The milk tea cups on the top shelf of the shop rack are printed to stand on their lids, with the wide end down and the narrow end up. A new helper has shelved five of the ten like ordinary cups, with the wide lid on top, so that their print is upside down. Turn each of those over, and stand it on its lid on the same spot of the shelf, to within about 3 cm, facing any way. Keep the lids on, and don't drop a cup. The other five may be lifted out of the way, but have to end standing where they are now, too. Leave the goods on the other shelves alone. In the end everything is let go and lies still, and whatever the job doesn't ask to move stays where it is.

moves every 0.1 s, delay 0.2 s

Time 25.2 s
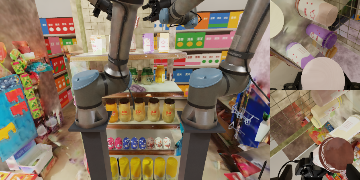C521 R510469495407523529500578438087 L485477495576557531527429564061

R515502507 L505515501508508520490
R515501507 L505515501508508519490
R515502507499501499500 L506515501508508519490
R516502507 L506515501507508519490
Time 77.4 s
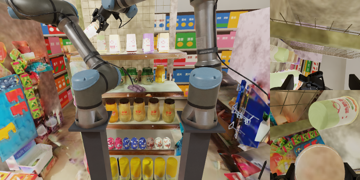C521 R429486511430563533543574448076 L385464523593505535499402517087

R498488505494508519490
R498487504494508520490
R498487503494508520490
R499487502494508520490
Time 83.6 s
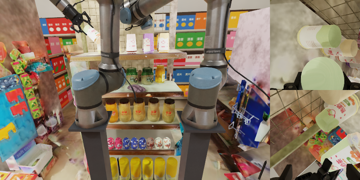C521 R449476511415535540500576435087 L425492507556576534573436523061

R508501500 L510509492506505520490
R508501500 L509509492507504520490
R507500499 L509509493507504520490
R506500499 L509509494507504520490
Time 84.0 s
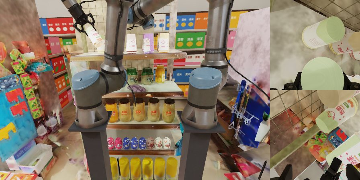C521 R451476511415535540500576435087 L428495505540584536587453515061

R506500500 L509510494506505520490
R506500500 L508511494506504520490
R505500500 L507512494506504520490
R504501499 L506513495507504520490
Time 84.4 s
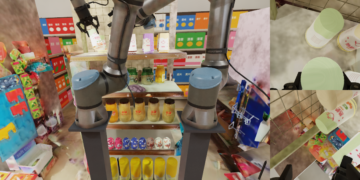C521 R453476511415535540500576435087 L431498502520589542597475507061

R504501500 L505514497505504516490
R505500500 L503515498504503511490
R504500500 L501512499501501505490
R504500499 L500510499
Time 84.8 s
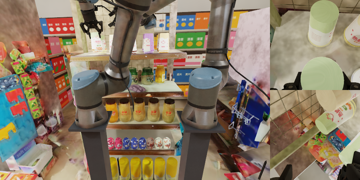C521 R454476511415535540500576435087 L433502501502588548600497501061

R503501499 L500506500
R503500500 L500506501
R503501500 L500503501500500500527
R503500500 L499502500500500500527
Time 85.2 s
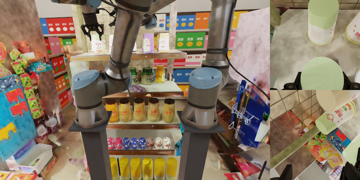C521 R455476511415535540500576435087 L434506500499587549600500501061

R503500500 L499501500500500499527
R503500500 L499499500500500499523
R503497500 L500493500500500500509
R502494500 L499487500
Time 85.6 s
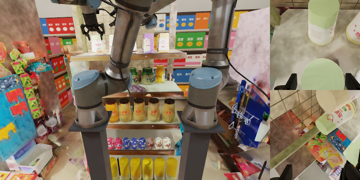C521 R456475511415535540500576435087 L434506500500587549600500501088

R502491500 L499484500
R501490500 L500484501
R502490500 L500484501
R502491500 L500484501
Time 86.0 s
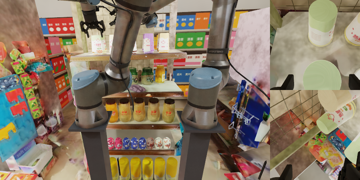C521 R456474511416535540500576435087 L434502500499587549600500501087

R502490500 L499484500
R501490500 L499484500
R501490500 L499484500
R501491500 L499484500
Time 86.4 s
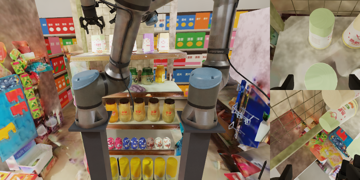C521 R456470511416535540500576435087 L434495500499587549600500501087

R501490500 L499484500
R501490500 L499484500
R502490500 L499484501
R502490500 L499484501
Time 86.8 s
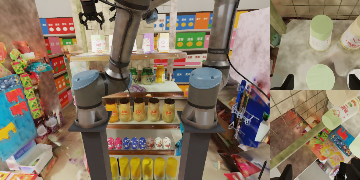C521 R456467511416535540500576435087 L434489500499587549600500501087

R501493500 L500490501
R501496500 L500496500
hold
hold
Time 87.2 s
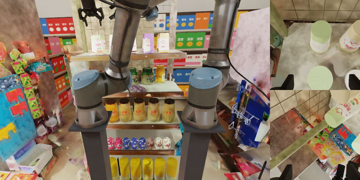C521 R456465511416535540500576435087 L434485501499587549600500501087

hold
hold
hold
hold
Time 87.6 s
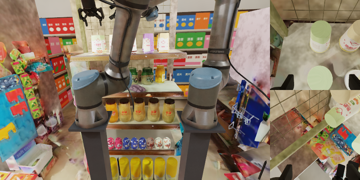C521 R457465511416535540500576435087 L434485501499587549600500501087

hold
hold
hold
hold
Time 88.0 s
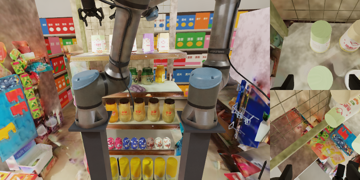C521 R457465511416535540500576435087 L434485500499587549600500501087

hold
hold
hold
hold
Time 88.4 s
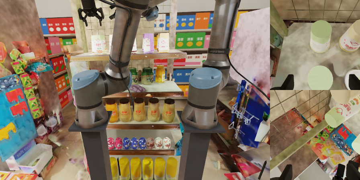C521 R457465511416535540500576435087 L434485500499587549600500501087

done
